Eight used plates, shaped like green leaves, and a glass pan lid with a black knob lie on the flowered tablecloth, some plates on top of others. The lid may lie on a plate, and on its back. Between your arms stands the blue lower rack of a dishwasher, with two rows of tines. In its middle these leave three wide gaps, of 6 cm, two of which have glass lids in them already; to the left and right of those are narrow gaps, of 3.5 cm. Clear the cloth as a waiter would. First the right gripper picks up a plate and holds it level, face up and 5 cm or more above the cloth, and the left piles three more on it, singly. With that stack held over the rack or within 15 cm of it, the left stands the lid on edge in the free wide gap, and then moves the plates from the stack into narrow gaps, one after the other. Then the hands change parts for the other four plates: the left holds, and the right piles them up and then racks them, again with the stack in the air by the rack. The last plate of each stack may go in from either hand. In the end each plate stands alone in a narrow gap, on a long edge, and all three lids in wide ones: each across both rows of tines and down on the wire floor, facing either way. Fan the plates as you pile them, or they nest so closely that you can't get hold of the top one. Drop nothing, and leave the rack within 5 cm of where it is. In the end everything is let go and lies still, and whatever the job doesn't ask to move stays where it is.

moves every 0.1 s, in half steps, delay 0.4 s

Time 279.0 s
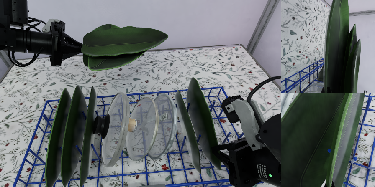C547 R539597297457571556589522540002 L460575368585540535541409504002

R498504500496502500516
R502506496494502496500
R515496489493502491500
R525482482493504489500
R530458472495500490516
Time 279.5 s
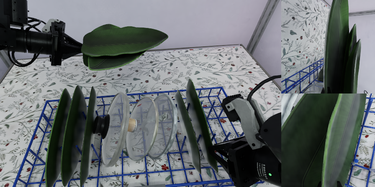C547 R538596297456570557589523540018 L460575368585540535541409504002

R532434468499498492516
R515418493509488485511
R495416518518480475500
R483434537525476466500
